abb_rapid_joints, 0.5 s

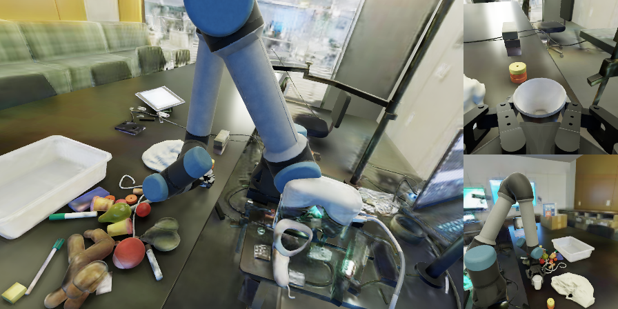R joints -164 -55 140 -128 -144 144, 249 1 53, -19 -90 -40, -98 22 -2, 49. Camera 39 666 592, 15 -84 -53, -95 -27 15
MoveAbsJ [-164.3,-55.1,140.1,-128.0,-144.4,144.2], vmax, fine, tool0;
g_MoveTo 48.8;

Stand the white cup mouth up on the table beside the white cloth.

MoveAbsJ [-164.3,-53.7,140.1,-129.7,-144.4,144.2], vmax, fine, tool0;
g_MoveTo 75.4;
